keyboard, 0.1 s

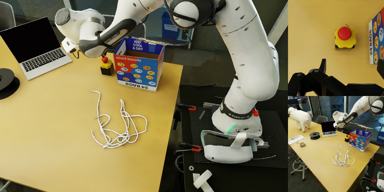R -257 662 814, 12 88 46, 97 0 -26, 88. Camera 839, 0 78 62, 100 0 0

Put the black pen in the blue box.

> d16 r16 s14 e2 x20
